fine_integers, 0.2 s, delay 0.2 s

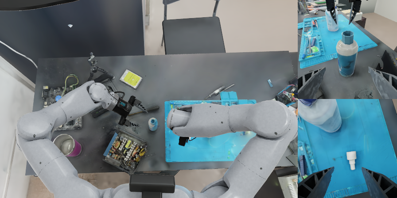R 280 -154 84, 0 -20 -98, -96 26 -5, 46. L 339 51 82, -29 -80 -52, -94 34 0, 72. Camera 77 3 1197, 31 2 -95, 3 -100 -1
27966,-15423,8354,18196,-23942,2381,4632,33877,5090,8239,12665,-18080,7129,7240

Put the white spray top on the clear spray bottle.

27050,-15512,7145,19348,-22275,2374,4390,33867,5135,7272,12383,-17950,7090,6958
